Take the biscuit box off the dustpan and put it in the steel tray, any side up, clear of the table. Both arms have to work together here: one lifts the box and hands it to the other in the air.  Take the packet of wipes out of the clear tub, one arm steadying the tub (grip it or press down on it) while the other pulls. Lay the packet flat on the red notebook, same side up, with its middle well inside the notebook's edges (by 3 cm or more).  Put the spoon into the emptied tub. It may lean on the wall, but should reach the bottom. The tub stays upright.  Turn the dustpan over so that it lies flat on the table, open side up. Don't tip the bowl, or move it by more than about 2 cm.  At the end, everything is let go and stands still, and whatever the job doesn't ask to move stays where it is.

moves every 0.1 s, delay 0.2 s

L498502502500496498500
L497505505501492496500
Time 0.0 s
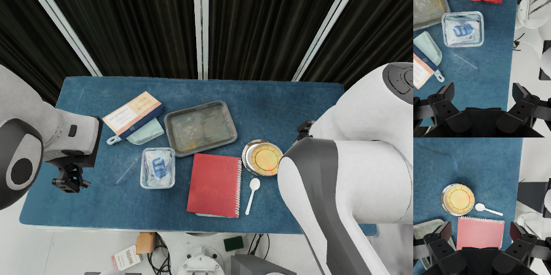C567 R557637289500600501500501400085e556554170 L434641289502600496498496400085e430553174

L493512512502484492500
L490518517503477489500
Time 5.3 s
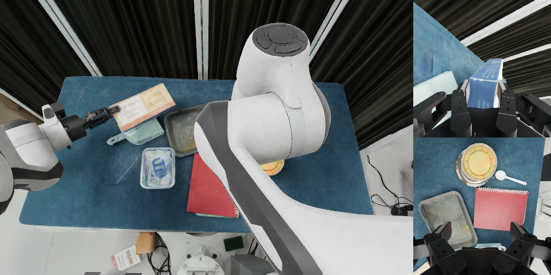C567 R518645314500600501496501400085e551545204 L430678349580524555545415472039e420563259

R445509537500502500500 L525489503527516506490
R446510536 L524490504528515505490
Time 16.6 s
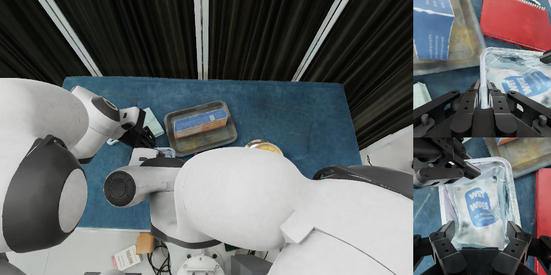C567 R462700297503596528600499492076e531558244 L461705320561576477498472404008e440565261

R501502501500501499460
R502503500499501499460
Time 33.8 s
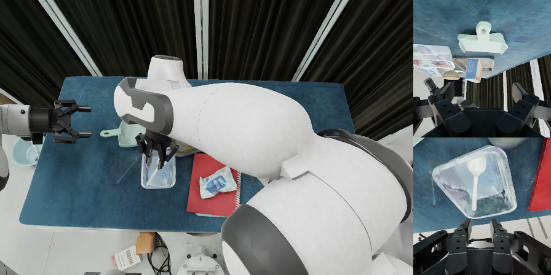C567 R464683302481580442595500469033e532566255 L409679338587545520478499598085e413568262

R531478491500500500539
R518487494500500500531
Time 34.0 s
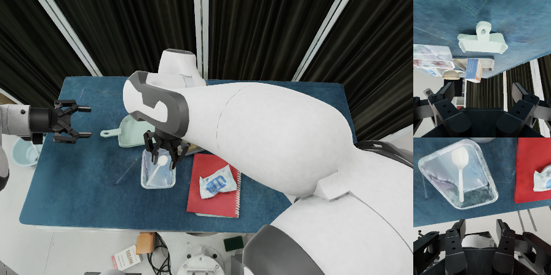C567 R475674299481580443595500468054e538559248 L409679338587545520478499598085e413568262

R505498498500500500523
R503501499500500500515
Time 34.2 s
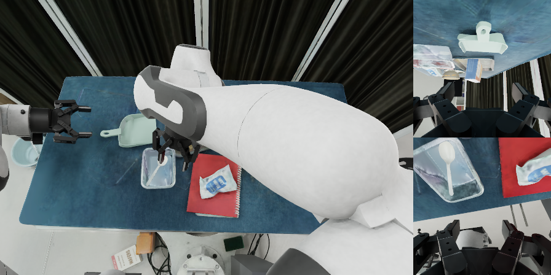C567 R478670298481580443595500468070e540556245 L409679338587545520478499598085e413568262

R500500501500500500506
hold
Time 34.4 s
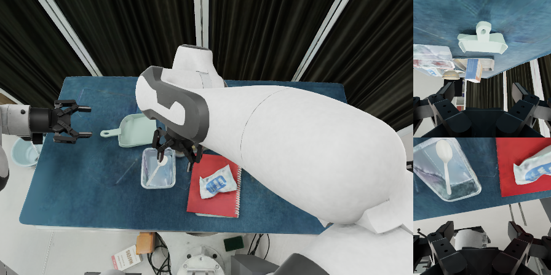C567 R479671298481580443595500468085e540556244 L409679338587545520478499598085e413568262

hold
hold
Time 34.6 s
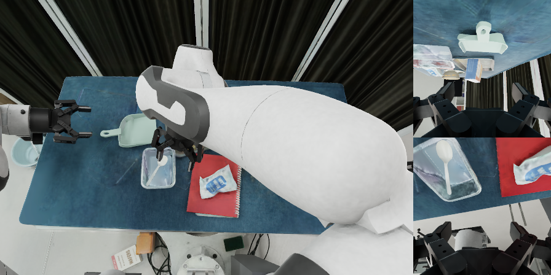C567 R479670298481580443595500468085e540556244 L409679338587545520478499598085e413568262

hold
hold
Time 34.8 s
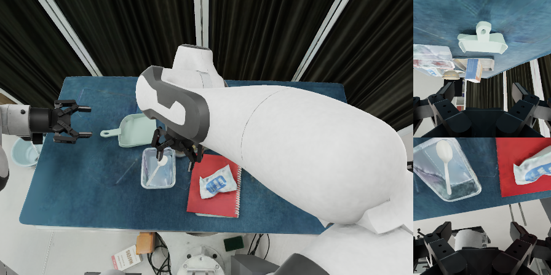C567 R479670298481580443595500468085e540556244 L409679338587545520478499598085e413568262

hold
hold
